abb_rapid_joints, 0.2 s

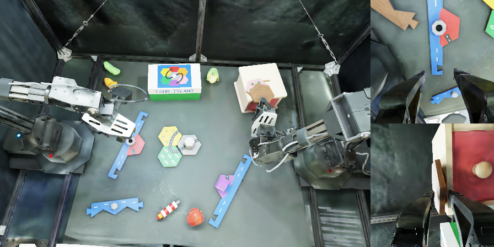R joints 8 14 51 -72 90 -112, 177 -237 124, 98 -14 -14, -13 3 -99, 19. L joints 2 -24 39 -1 74 -71, 0 249 151, 0 0 -100, -31 -95 0, 39. Camera -271 19 890, 41 1 -91, 5 -100 1
T_ROB_R: MoveAbsJ [7.7,14.4,51.1,-71.6,89.6,-112.5], vmax, fine, tool0;
T_ROB_R: g_MoveTo 18.8;
T_ROB_L: MoveAbsJ [2.0,-23.7,38.7,-0.6,74.4,-70.8], vmax, fine, tool0;
T_ROB_L: g_MoveTo 39.3;

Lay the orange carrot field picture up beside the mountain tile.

T_ROB_R: MoveAbsJ [7.7,14.0,51.0,-71.6,89.7,-112.9], vmax, fine, tool0;
T_ROB_R: g_MoveTo 11.7;
T_ROB_L: g_MoveTo 40.2;
